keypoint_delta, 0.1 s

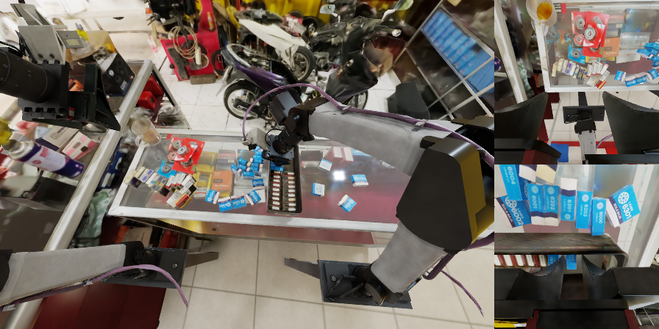R 98 504 286, -34 94 6, 8 -3 100, 27. L -334 250 242, 5 88 47, 100 -1 -8, 87. Camera 550, -2 88 48, 100 2 0

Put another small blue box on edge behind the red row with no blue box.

R506439487495500525503493524 L500500500500500500500500500
